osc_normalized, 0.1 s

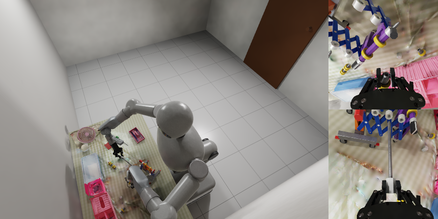R 392 -267 150, -17 74 -65, 85 45 29, 18. L 373 4 209, 13 -15 -98, 37 92 -9, 17. Camera 327 463 1615, -26 -56 -79, -90 43 0

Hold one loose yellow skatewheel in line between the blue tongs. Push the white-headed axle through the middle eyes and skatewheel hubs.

[0.002, 0.003, 0.002, 0.005, -0.001, -0.004, 1.00, -0.018, -0.058, 0.013, 0.017, -0.016, -0.105, 1.00]
